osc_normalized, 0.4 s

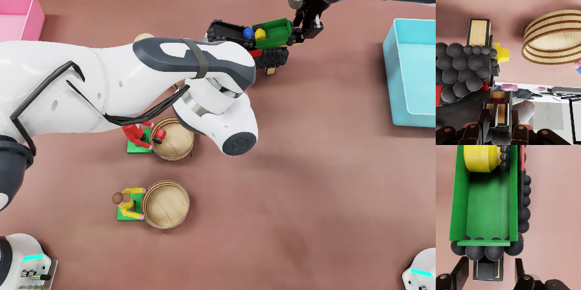R 634 -189 148, -4 19 -98, 98 18 -1, 52. L 533 33 154, 88 16 -45, -18 98 0, 24. Camera -4 -1 896, 36 3 -93, 3 -100 -2

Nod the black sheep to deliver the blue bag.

[-0.003, 0.002, -0.001, 0.002, -0.003, -0.006, -0.01, 0.003, 0.000, 0.000, 0.002, -0.006, 0.007, 0.58]
